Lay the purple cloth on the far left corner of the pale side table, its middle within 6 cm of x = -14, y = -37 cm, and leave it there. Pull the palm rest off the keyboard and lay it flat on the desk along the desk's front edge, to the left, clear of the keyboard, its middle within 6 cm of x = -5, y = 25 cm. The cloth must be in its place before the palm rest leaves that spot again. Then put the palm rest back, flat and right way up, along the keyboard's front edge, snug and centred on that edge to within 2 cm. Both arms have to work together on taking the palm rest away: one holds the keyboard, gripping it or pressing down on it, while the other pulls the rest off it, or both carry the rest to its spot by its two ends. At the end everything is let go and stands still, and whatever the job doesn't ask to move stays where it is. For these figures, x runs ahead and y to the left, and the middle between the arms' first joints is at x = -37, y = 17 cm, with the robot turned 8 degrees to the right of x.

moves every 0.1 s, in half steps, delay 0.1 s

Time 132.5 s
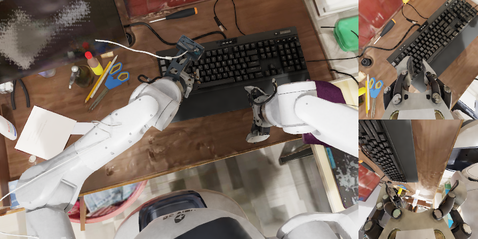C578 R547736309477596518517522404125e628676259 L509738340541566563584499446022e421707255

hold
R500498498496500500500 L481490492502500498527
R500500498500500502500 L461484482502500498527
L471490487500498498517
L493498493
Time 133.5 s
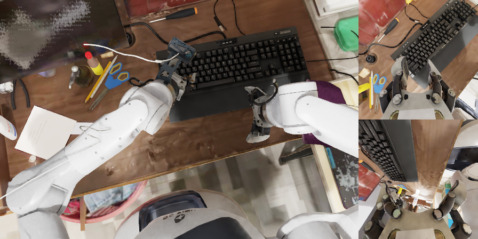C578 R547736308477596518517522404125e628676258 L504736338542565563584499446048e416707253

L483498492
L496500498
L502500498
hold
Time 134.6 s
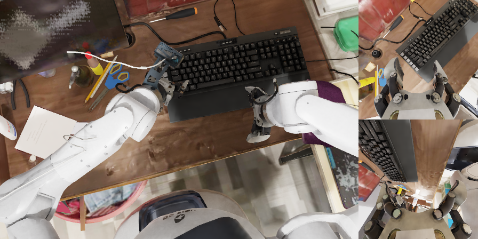C578 R547736308477596517517521404125e628675258 L495734334541564565585500447086e408707248

L440486472502498498535
L446488477502498498521
L446486479502496498507e466508457
L446486477e466508455
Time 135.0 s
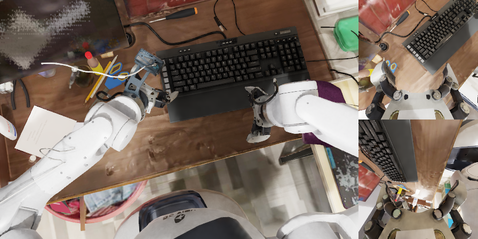C578 R547736308477596517517521404125e628675258 L484732329540563566586499448126e400706240

L448488479502496498500
L471492487
L477494490
L475494490
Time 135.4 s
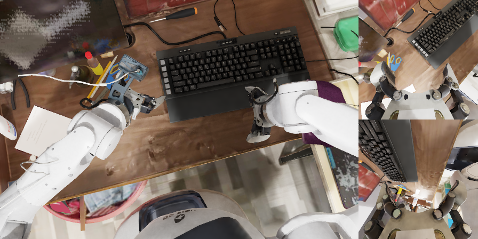C578 R547736308477596517517521404125e628675258 L476730325540562567586499450126e394707233

L473494491502498500500
L481494492
L485496493
L484496495
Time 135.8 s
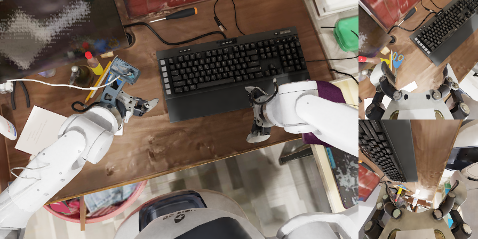C578 R547736308477596517517521404125e628675258 L472729323539562568587499450126e391706229

L486496495502500498500
L488496497
L488498495
L490496497
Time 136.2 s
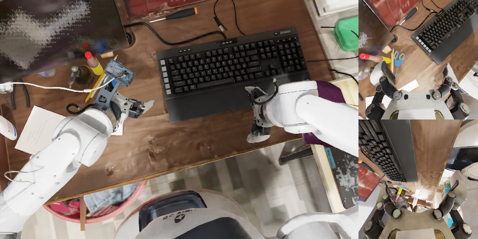C578 R547736308477596517517521404125e628675258 L469728322540561568587499450126e390705227

L494498499
hold
hold
hold
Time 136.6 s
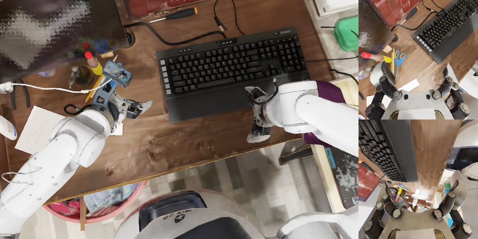C578 R547736308477596517517521404125e628675258 L468728322540561568587499450126e389705226

hold
hold
hold
hold
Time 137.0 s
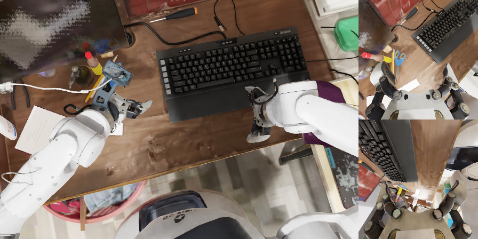C578 R547736308477596517517521404125e628675258 L468728322540561568587499450126e389705226

hold
hold
hold
hold
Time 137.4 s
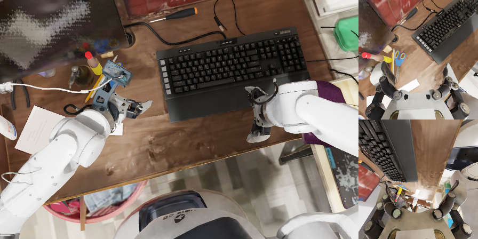C578 R547736308477596517517521404125e628675258 L468728322540561568587499450126e389705226

hold
hold
hold
hold
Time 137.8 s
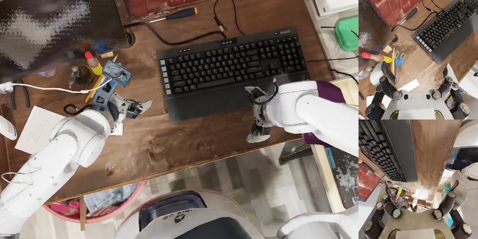C578 R547736308477596517517521404125e628675258 L468728322540561568587499450126e389705226

done
